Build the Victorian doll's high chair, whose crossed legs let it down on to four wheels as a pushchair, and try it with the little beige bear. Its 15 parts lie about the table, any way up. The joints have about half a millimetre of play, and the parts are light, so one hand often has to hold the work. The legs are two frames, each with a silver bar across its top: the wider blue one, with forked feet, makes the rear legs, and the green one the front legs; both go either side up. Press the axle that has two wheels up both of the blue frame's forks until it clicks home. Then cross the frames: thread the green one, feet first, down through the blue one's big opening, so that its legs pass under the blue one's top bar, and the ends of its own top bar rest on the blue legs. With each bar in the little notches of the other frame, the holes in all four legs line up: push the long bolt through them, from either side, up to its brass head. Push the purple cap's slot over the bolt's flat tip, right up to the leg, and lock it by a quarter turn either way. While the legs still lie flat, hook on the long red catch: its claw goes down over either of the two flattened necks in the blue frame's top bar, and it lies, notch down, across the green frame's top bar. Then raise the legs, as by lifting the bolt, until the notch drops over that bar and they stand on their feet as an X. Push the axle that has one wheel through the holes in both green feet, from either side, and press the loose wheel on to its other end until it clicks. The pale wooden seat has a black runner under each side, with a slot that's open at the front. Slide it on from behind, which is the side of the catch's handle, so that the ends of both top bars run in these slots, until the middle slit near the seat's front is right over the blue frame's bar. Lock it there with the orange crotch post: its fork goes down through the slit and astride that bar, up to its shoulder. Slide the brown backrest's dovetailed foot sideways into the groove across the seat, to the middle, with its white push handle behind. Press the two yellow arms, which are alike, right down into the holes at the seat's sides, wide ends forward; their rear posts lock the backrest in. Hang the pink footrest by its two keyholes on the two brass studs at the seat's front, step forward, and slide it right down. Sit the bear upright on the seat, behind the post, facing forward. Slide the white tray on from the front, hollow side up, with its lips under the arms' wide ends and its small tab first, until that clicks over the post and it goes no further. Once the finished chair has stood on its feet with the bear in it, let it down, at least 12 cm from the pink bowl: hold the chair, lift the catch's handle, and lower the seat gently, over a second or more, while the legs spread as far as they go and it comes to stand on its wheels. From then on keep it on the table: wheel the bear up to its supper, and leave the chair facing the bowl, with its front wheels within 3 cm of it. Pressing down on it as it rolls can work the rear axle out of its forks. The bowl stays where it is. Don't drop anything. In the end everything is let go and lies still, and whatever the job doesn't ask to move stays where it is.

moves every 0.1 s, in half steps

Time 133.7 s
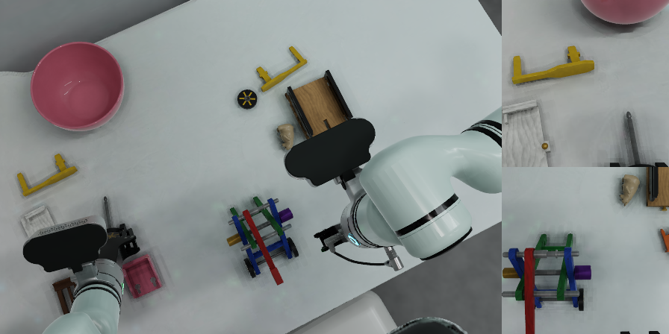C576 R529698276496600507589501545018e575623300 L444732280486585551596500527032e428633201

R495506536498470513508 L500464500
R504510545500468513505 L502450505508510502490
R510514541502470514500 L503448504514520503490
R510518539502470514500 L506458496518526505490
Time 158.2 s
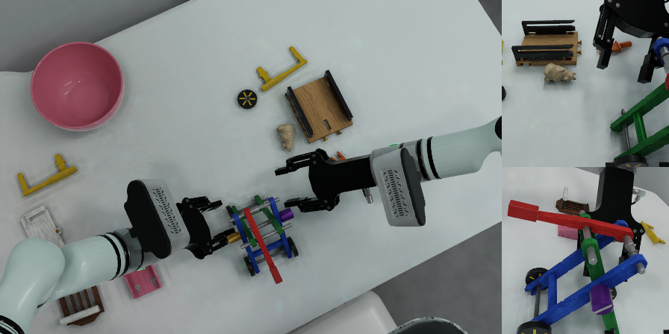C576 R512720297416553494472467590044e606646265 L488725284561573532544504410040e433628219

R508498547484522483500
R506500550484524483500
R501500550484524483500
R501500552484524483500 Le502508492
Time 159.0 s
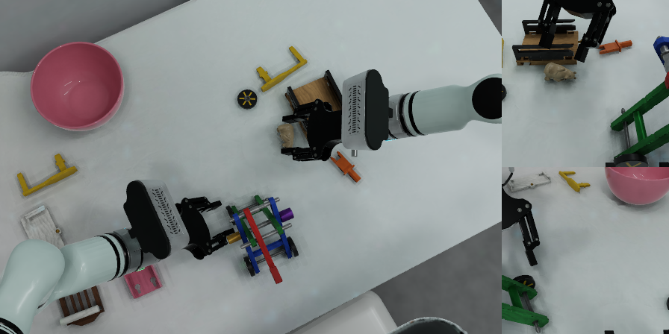C576 R513721317429570508506495600044e607637279 L488725284561573532544504410040e433629219

R496504534492514489500
R496500521498506495500
R499504515499506497500
R500508513496510495500
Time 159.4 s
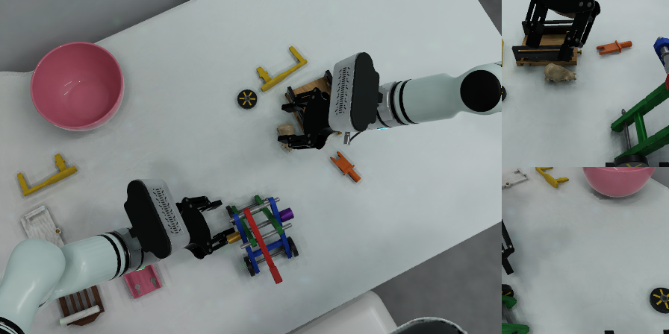C576 R512721321432573510512498599044e605635283 L488725285561573532544504410040e433629219

R498506517496510495500
R497504514497506496500
R499506515497506496500
R500506513497508496500
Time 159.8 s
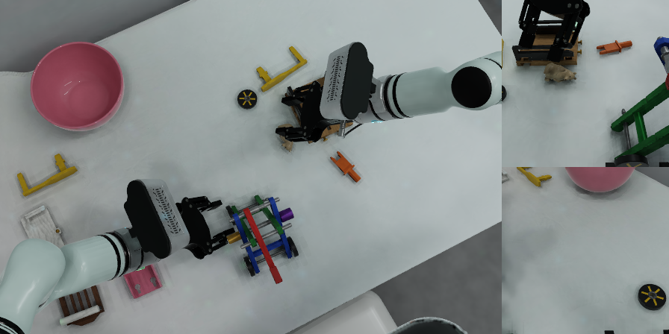C576 R512722325435575512520501598044e603634285 L488725285561573532544504410040e433629219

R498506513497508496500
R497504505
hold
hold
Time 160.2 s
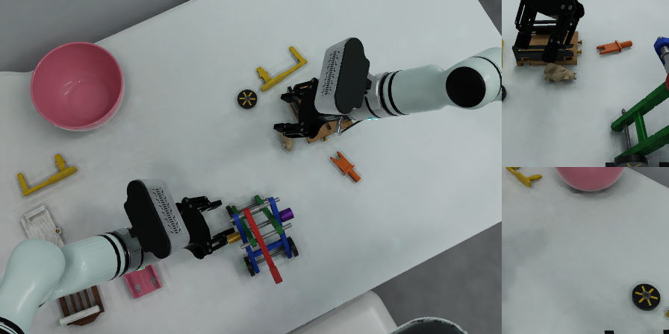C576 R512722326437576513522502597044e601634286 L488725285561573532544504410040e433629219

hold
R487496516
R472488533
R453500543
R451516538
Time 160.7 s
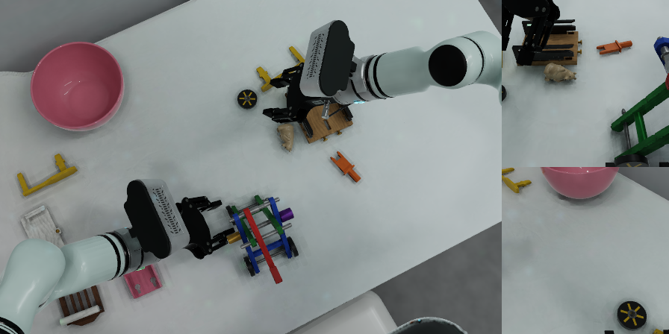C576 R506723333437576514522501598044e594634289 L488725285561573532544504410040e433629219

R463518519
R470518510497502501495
R475524505498500499495
R479522503
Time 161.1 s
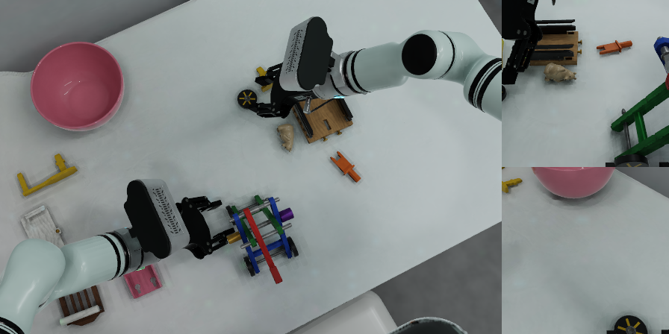C576 R502727335437577513522501597040e584637290 L488725285561573532544504410040e433629219

R479516501
R484514501
R485512499
R489510499
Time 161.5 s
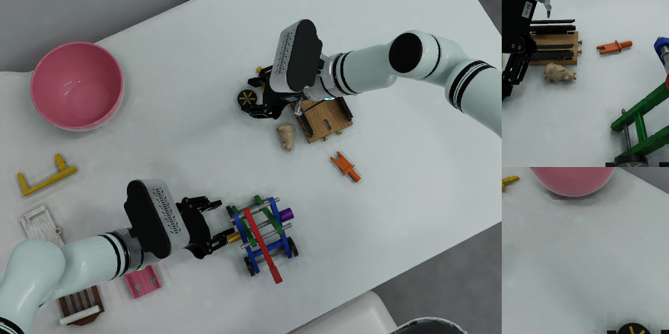C576 R498730336437577513522501598040e577638289 L488725285561573532544504410040e433629219

R489510499
R488510501
R489508499
R492506498
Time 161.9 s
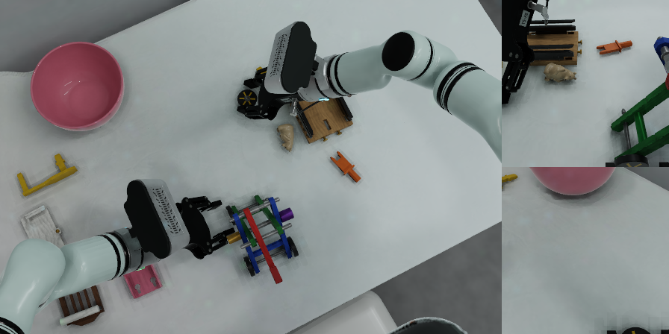C576 R497732336437577513522501598040e573638289 L488725285561573532544504410040e433629219

R494504499
R494502499
R496500498
R499500497499500502460
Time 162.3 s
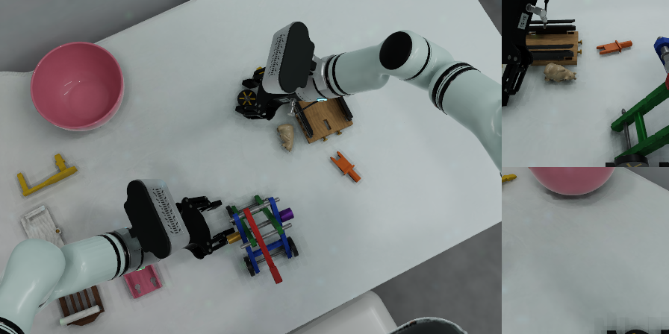C576 R496732336437577513522501598036e571638288 L488725285561573532544504410040e433629219

R499500497499500502460
R501502498500502500469
R501500498500500500469
R501500498500498500469
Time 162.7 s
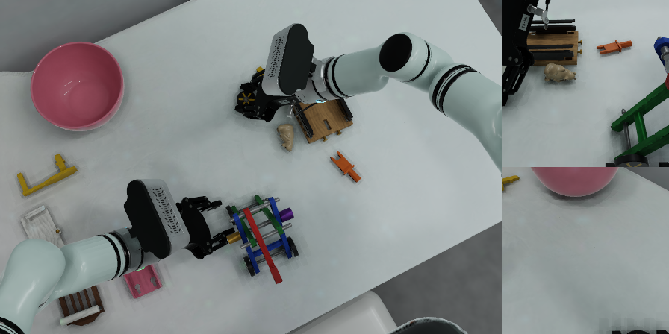C576 R496732336437576513522502598032e572638288 L488725285561573532544504410040e433629218

hold
hold
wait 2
R500482500 L490496484498500504505
R500464500 L481494468495500504505
